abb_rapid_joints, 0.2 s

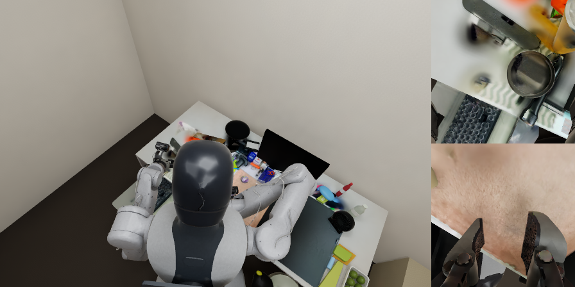R joints 14 -59 -55 -129 75 53 -32, 251 -161 68, 28 -3 -96, 15 -99 7, 38. L joints 88 -84 -92 -126 78 -7 -64, 459 241 231, 80 -12 -58, -16 -99 -2, 121. Camera -171 -49 1332, 57 3 -82, 9 -100 3
T_ROB_R: MoveAbsJ [13.8,-59.2,-55.1,-129.3,75.4,52.6,-32.5], vmax, fine, tool0;
T_ROB_R: g_MoveTo 37.6;
T_ROB_L: MoveAbsJ [88.5,-83.6,-92.4,-126.3,78.5,-7.0,-64.2], vmax, fine, tool0;
T_ROB_L: g_MoveTo 120.6;

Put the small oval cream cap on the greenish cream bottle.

T_ROB_R: MoveAbsJ [17.3,-66.6,-54.0,-124.4,75.6,49.2,-21.1], vmax, fine, tool0;
T_ROB_R: g_MoveTo 36.9;
